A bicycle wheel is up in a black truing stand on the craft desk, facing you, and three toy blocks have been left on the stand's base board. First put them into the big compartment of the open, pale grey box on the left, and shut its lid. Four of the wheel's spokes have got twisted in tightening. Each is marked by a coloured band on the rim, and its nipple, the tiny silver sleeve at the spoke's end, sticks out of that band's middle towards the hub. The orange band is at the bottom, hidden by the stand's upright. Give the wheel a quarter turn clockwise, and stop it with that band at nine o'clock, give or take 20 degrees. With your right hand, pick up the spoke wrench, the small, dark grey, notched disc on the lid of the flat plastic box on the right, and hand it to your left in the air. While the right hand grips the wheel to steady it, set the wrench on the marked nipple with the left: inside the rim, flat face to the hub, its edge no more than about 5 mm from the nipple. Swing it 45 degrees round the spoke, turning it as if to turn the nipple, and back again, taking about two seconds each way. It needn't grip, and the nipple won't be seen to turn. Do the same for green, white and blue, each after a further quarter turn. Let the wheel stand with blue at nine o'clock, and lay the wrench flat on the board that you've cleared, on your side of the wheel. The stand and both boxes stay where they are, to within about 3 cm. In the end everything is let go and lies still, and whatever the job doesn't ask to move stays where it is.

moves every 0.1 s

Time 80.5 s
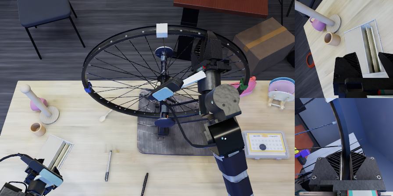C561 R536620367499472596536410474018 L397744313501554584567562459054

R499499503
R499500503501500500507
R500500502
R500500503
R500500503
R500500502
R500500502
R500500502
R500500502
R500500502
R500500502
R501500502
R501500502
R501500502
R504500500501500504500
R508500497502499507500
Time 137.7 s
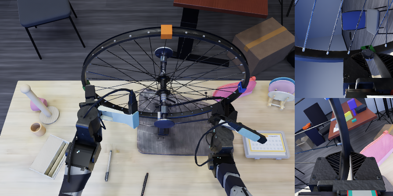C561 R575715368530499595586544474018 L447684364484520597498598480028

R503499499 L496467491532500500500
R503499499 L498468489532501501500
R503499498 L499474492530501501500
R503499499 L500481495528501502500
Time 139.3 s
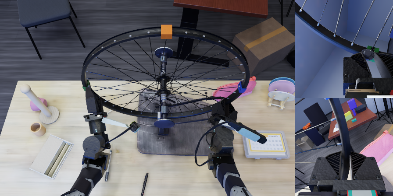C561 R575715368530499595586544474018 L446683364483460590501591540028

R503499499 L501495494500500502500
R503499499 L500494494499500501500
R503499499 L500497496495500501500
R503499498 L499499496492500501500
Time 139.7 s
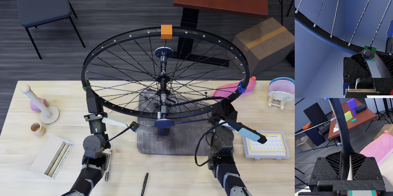C561 R575715368530499595586544474018 L446685365483464592500593537028

R503499499 L499498496489501501500
R503499499 L500501496486501501500
R503499499 L500504496482501501500
R503499499 L500507495480501501500
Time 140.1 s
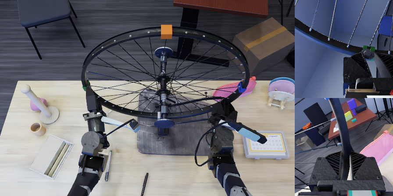C561 R575715368530499595586544474018 L446685365483476596499597524028

R503499498 L500507494478501500500
R503499499 L500508494478501500500
R503499499 L500514497476501501500
R503499499 L501522500474501501500
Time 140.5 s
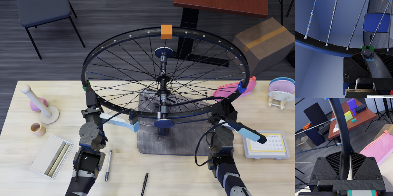C561 R575715368530499595586544474018 L447685365484495599498600505028

R503499499 L501521498474502501500
R503499498 L502520496474502500500
R503499499 L501520496473502500500
R503499499 L501520495473502500500
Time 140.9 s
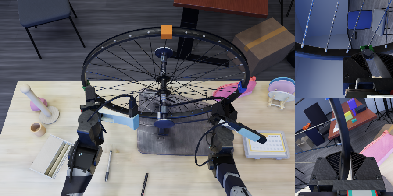C561 R575715368530499595586544474018 L446685364484513598498599487028

R503499499 L500519494473502500500
R503499499 L502519493474503500500
R503499499 L501516494477502500500
R503499498 L500514494480502499500
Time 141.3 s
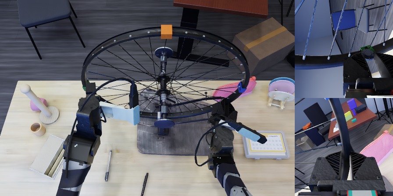C561 R575715368530499595586544474018 L447683364484532593497594467028

R503499499 L499511496484501499500
R503499499 L499508497487501499500
R503499499 L498505498492501499500
R503499499 L498502498495501500500
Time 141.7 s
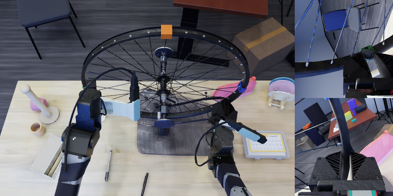C561 R575715368530499595586544474018 L448683364484542589496590457028

R503499499 L499500495
R503499499 L500497493498500499500
R503499499 L501499489496501499500
R503499499 L502502485493502500500
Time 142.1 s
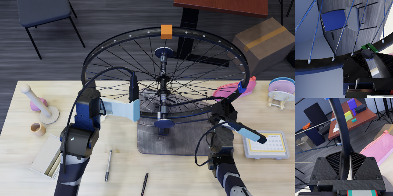C561 R575715368530499595586544474018 L448681363484543589497590456029

R503499499 L501498483493502500500
R503499499 L501496483493501500500
R503499499 L502496485494501500500
R503499499 L502499487494501500500
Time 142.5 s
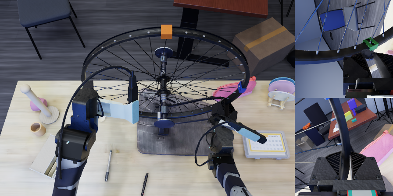C561 R575715368530499595586544474018 L448676358484545588496588453029

R503499499 L501504491495501500500
R503499499 L500507494495501500500
R503499499 L500509496496500500500
R503499499 L500507497497501500500
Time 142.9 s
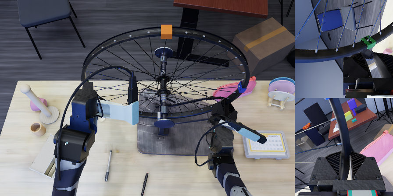C561 R575715368530499595586544474018 L447677357484548586496587451029

R503499498 L501505498
R503499499 L501504498
R503499499 L501504498
R503499499 L501503499
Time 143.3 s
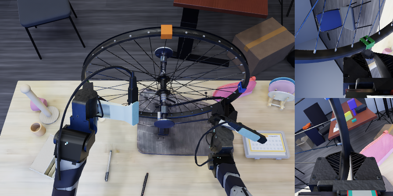C561 R575715368530499595586544474018 L447677357484549586496587450029

R503499499 L501502499
R503499498
R503499499
R503499499
R503499498
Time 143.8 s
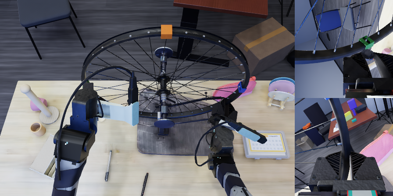C561 R575715368530499595586544474018 L448678356484549586496586450029

R503499499
R503499499
R503499498500501498518
R503499499500501498518
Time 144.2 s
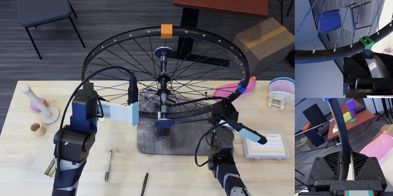C561 R576714367532498595585544472030 L448678356484549586496586450029

R501500500499500498511
R497505504498498498500
R496506504498497498500
R496506504498497498500
R495506503498497498500
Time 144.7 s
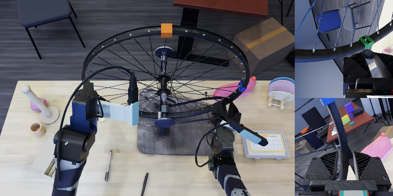C561 R577713366534497594585545471035 L448678356484549586496586450029

R495506501498497498500
R495506500498497498500
R495506498498497498500
R494504497499498499500
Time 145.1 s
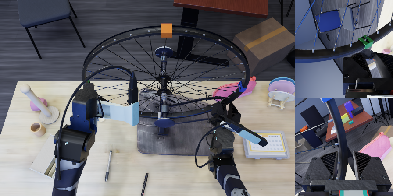C561 R577714366533498594585543471035 L448678356484549586496586450029

R494502496
R495499496
R494496495
R494496492
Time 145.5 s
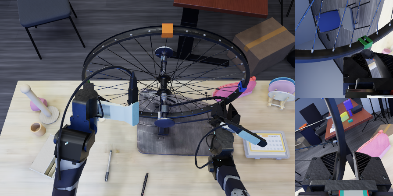C561 R576716365533500594585543470035 L448678356484549586496586449029

R493496490
R492496487
R491496484
R490498480499499498511
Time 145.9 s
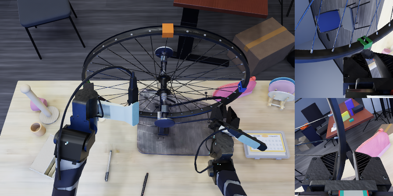C561 R575716361532499595586543472037 L448678356484549586496586449029

R490500476498500496511
R490491478497500490506
R491482481496501484500
R490470484497501480500
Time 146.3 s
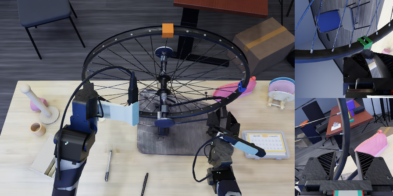C561 R571714356530498595589537472045 L448678356484549586496586449029

R489463485497500477500
R488457488498500476500
R488450491499500476500
R486445493500500476500
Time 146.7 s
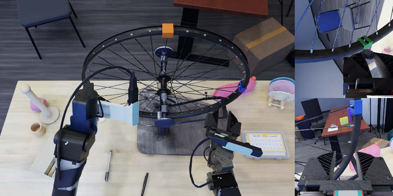C561 R568704351528495596595516473045 L448678356484549586496586449029

R486445494500501475500
R486447494500501475500
R486448495500501475500
R486447495500501476505
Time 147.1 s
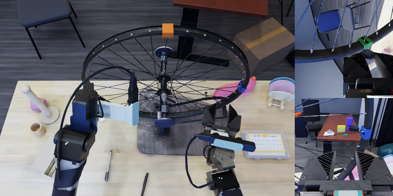C561 R563691351525489596596493475045 L448678356484549586496586450029

R486445496500501476505
R485445496500501476500
R485447496500501476500
R484451497499501476500
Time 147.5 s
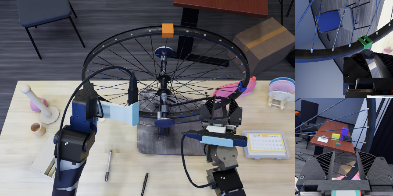C561 R557672350520482596592469475050 L448678356484549586495586450029

R484455499499501476500
R483457501498501476500
R482460503497501475500
R481460504497501475500
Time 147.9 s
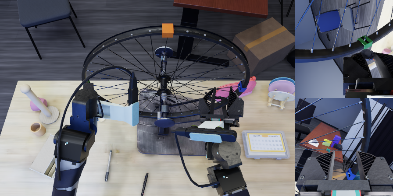C561 R553658349516478596582449474050 L448678356484549586495586450029

R480459504498500474500
R479460504498500474500
R478460505498499474500
R475461507498498474500
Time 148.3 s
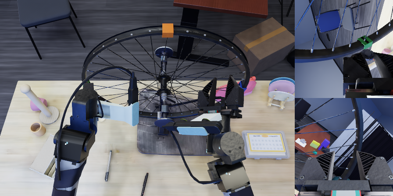C561 R550644350513475596567431472050 L448678356484549586495586450029

R474461509498498473500
R472463511499497473500
R471464513499497473500
R474466514500497478500
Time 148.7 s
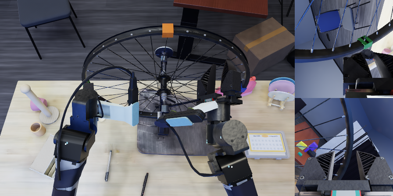C561 R545631353508472596549418472050 L448678356484549586495586450029

R477466513501497482500
R482479509501497488500
R486491505500496492500
R488500503499496495500
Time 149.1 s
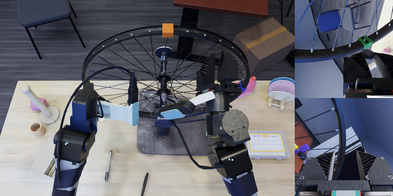C561 R542624355505470595540413471050 L448678356484549586495586450029

R489499503499496497500
R490498502500496499500
R491497502500496499500
R492497501501497500500
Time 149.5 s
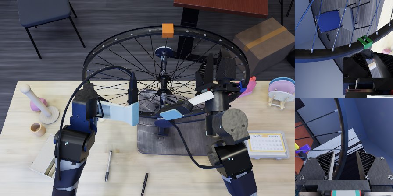C561 R541625356503471596539412473050 L448678356484549586495586450029

R494497501
R496498500
R499498500
R500498499
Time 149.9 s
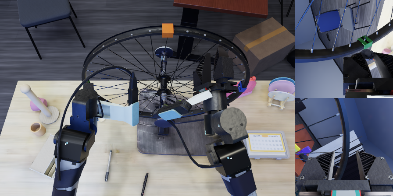C561 R539625356501471596539412473050 L448678356484549586495586450029

R501497499
R501498499
R501498499
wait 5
R504499507500500503500
R506499515500499506500
R508498522500499506500
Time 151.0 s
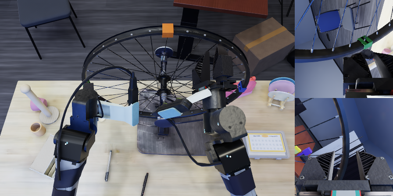C561 R539624358500471596541413473050 L448678356484549586495586450029

R508498524499499505500
R509498518499500503500
R507498514
R505500512
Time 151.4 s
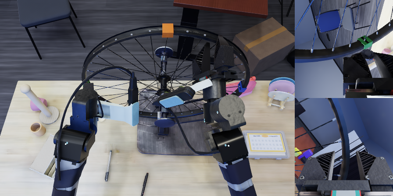C561 R540623363501470595544415472050 L448678356484549586495586450029

R505501513
R505506512497501499500
R504508512496501498500
R503506512496501498500
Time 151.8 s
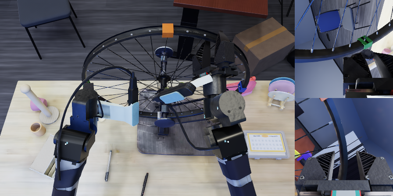C561 R540620365501468595545415471050 L448678356484549586495586450029

R502504510496501497494
R501505508496501497494
R501507506496501496488
R500509505496501496488
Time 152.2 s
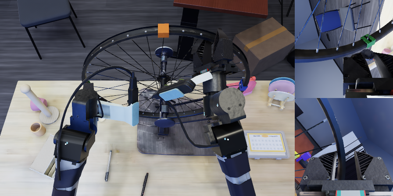C561 R540619366501468595544415470038 L448678356484549586495586450029

R500509505496501496488
R502508505496501497488
R504507504497501498488
R504505503498501498488
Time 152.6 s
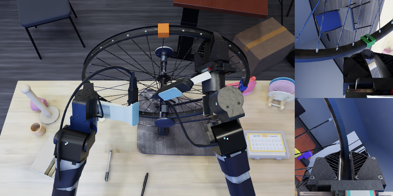C561 R539621367501470595543414473020 L448678356484549586495586450029

R504503502499501498492
R503501501499501499495
R503501501499501499495
R502501501
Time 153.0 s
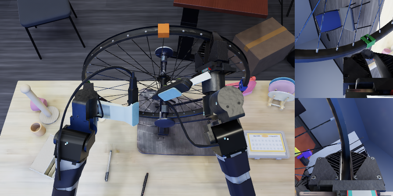C561 R539621367501471596542413473018 L448678356484549586495586450029

R502501501500501500506
R502501501
R502501501
R502501501
R502501501
hold
R504501499501499504500
R507501497502498506500
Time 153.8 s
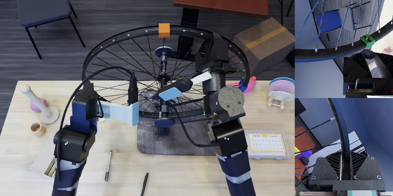C561 R540621367501471596541413473018 L448678356484549586495586450029

R513504496502498510500
R518506496502497513500
R523510496502497517500
R526513496502496519500
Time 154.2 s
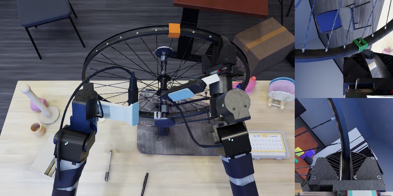C561 R547625367504470595550418473018 L448678356484549586495586450029

R528517496502496521500
R529519496502496522500
R528521496503496522500
R527523497503496523500
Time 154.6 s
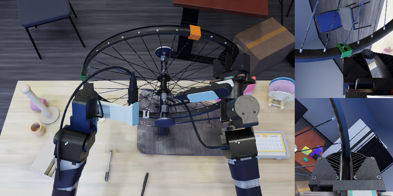C561 R556631367509471595562427472018 L448678356484549586495586450029

R525524497503496523500
R523525497503496523500
R522527497503496523500
R521529497503496523500
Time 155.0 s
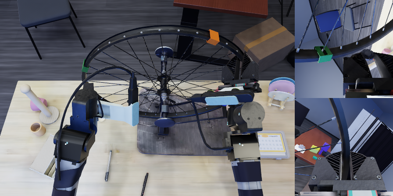C561 R567642367514473595577442472018 L448678356484549586495586450029

R519530497503497523500 L500501501
R518531497503497523500
R516532497503497523500 L501501501500499500500
R515534497503497523500 L502501501
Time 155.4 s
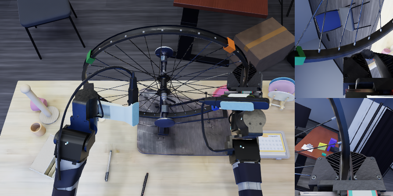C561 R574654367519476595586458472018 L448678356484549585495586449029

R513534497503497523500
R511535497503497523500 L502501501
R509536497503498523500 L502501501499499499500
R507536497503498523500 L502501502
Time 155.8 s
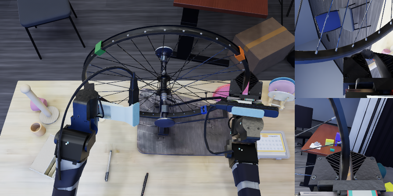C561 R579665367523479595592474472018 L448678356485550585495586449029

R505537497503498523500 L501501502
R505537497503499523500 L502501502
R503537497503499523500 L502502502
R502537496503500522500 L502502502
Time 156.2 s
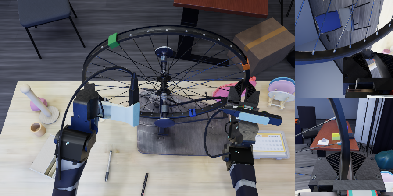C561 R581679367526484595596493473018 L448678356485550585495586449029

R500536497504500522500 L502502502
R499536497504501522500 L502502502
R497536497504502522500 L502502502499497499500
R496537498504502522500 L500502502499497500500
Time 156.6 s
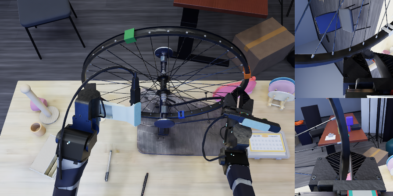C561 R581694367527490596596513474018 L450678357485550585496586449029

R494536498504503521500 L499502502
R493533498503503519500 L498503501
R495522497503503515500 L498502501
R495517497503503512500 L500502501
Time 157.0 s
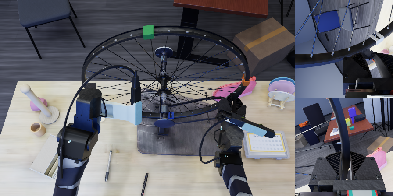C561 R579705368528495596592528475018 L450679357484550585496586449029

R495514496503503510500 L500502501499499500500
R494514496502503510500 L501502501
R496509496502503508500 L500502501
R497507496502503507500
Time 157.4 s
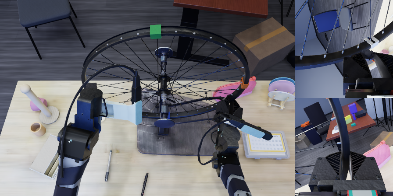C561 R577709368528497596591534475018 L450679357484551585497586448029

R496507496502503506500
R496508496502503506500 L500501501
R496509497501503506500
R495509497501503505500 L501501501
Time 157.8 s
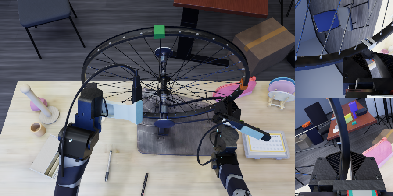C561 R577711368528497596589537475018 L450679357484551585497585448029

R495509497501503505500
R495508496501503504500 L501500500
R496505496501503503500
R497503496501503502500
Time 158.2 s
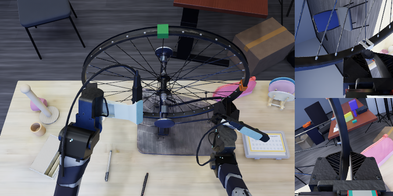C561 R576713368528498596588540475018 L450679357483551584497585448029

R498502496500503501500
R498502496500503501500
R498502496500503501500
R498502496
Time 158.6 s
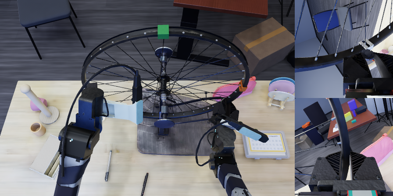C561 R576714368529499596588540474018 L450679357483551585497585448029

R499500497
R499500497
R499499497
R500499497
R500499497
R499499497
R499499497
R499499497
R499499497
R500499497
R499499497 L500493504504502499500
R499499497 L500486508509503498500
R499499497 L499488513511503498500
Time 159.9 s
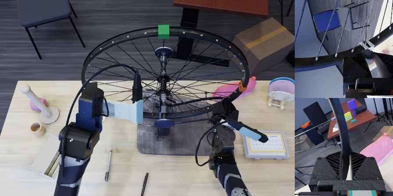C561 R575714368529499596588540474018 L450679358484550585497586449029

R499499497 L498491516512504498500
R499499497 L494493514512503498500
R499499497 L493491513512503498500
R500499497 L494488509512503498500
